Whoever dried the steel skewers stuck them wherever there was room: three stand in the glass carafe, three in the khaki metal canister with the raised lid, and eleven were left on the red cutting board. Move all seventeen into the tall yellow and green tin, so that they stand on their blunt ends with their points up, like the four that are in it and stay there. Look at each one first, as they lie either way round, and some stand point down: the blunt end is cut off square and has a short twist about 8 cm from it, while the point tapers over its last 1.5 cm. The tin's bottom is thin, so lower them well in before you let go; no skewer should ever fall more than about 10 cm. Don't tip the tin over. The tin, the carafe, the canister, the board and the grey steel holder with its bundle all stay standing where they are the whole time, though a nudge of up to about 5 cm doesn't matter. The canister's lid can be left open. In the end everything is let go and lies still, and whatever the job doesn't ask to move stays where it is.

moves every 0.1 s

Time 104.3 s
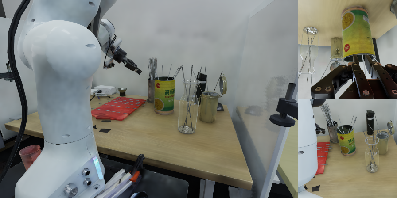C519 R487538481575566498505496600020e469438381

R460526506503505517500
R455529505503506519500
R463523505502505516500
R462524505502505516500
R460525506503505517500
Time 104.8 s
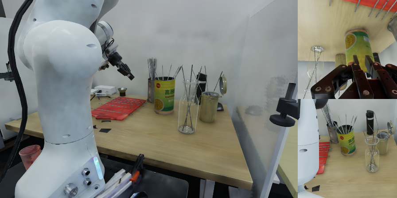C519 R475546481564577496511495599020e470440383

R454529506503505519500
R462523505502504516500
R461523505502505516500
R458524505503505517500
R453526506503506519500
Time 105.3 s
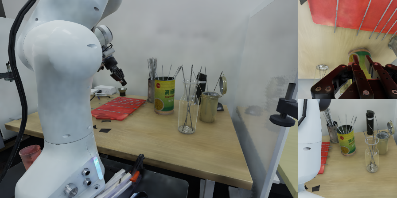C519 R463556481551586496517495598020e472443386

R461521505502505516500
R460521504502505516500
R458523505503505517500
R453525505503506518500
R461520503502505515500
